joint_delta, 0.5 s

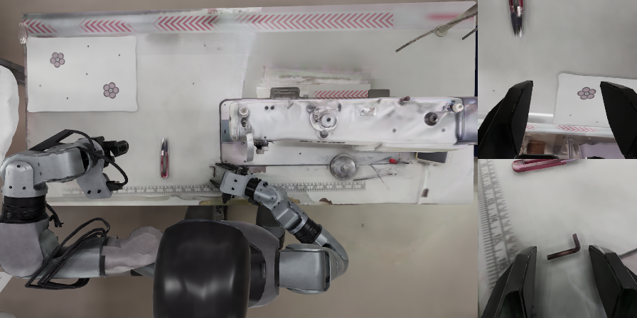R joints -2 -28 42 -35 -1 26 29, 136 43 7, 26 85 -45, 95 -30 -2, 40. L joints -70 110 -48 -5 2 -75 -73, 198 261 149, 17 1 -99, -11 99 -1, 54. Camera 198 -35 768, -3 2 -100, 3 -100 -3

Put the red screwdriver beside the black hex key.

R546441457411524502510514 L500500500500500500500501
